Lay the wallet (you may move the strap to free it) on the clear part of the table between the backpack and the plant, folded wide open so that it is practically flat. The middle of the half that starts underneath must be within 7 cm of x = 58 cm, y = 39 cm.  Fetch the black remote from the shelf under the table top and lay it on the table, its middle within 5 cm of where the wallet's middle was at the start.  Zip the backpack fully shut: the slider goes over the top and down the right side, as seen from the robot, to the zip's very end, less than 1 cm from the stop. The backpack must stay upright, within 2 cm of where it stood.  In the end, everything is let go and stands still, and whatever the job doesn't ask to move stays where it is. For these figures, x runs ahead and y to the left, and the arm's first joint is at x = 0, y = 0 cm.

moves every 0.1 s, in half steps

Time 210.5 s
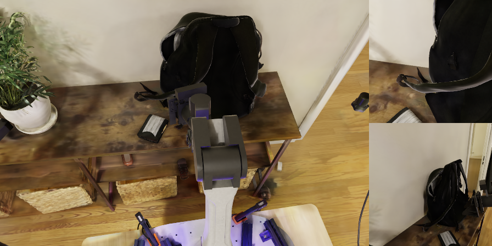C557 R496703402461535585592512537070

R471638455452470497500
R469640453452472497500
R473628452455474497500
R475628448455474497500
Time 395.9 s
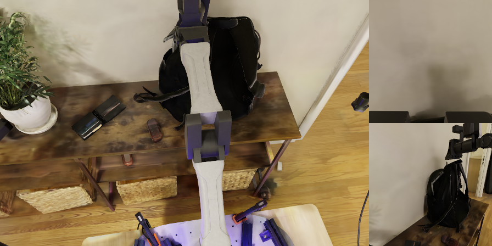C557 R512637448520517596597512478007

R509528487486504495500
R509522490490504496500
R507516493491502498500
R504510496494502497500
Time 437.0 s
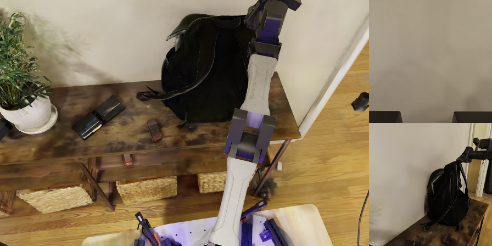C557 R556643455502502600589545497010

R500508500499500501485
R500508500499500501494
R499508499
R499508499
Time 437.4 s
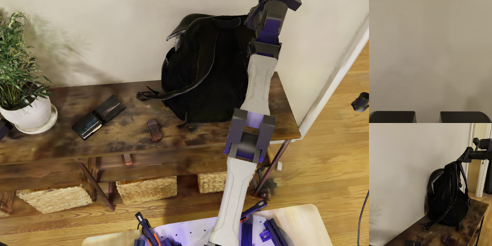C557 R556644455502502600589545497001

R499510499
R497508497
R497508497
R496506496
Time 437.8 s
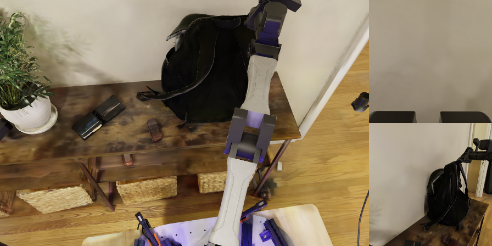C557 R556644455503501600590544497001

R496506496496498502498
R496506496
R497506497
R497506500
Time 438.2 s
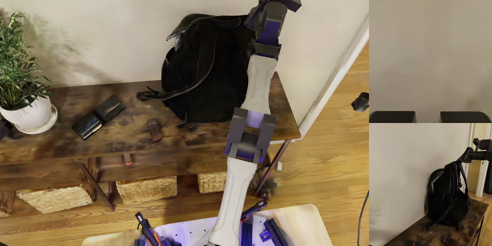C557 R556644455503501600590544497001

R499506499
R497504500
R497504500
R497504500
R499504499
R497504500
R497504500
R497504500
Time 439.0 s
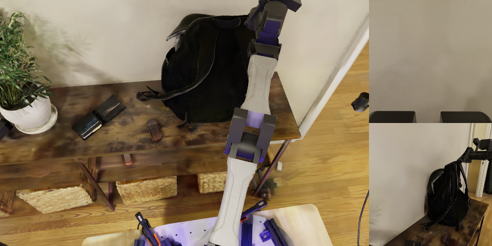C557 R556644455503502600589545497001

R499504501
R499504501
R499504501
R499504501
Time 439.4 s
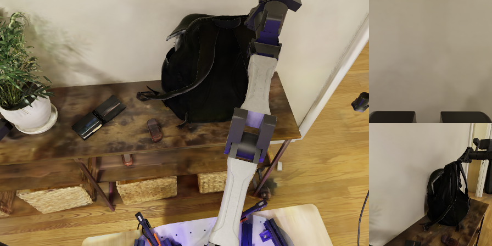C557 R556644455503503600589545496001

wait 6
R504506504502500504498
R510508504502500510498
R514510505502500513498
R519514506505502515498
R522516509507502517498
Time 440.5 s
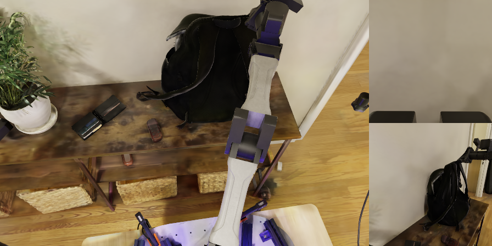C557 R557644455503503600587549496001

R523518510507502519498
R525522511507502519498
R528526511507504519498
R530530514507506519498
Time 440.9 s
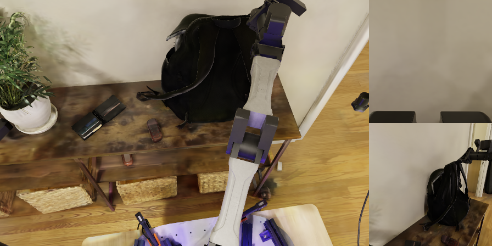C557 R557645455501502600583556498001

R533534514507506519498
R536538514507508519498
R539542514504508520498
R542546513504510520498
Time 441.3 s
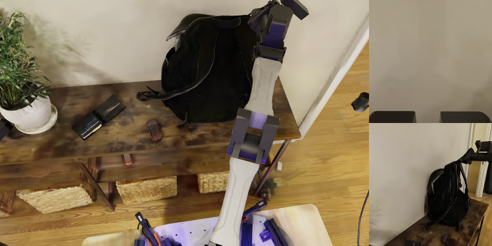C557 R558645455501500600577564499001

R545550513504510520498
R545554513502510518498
R547558513501512517498
R546558512499512513498
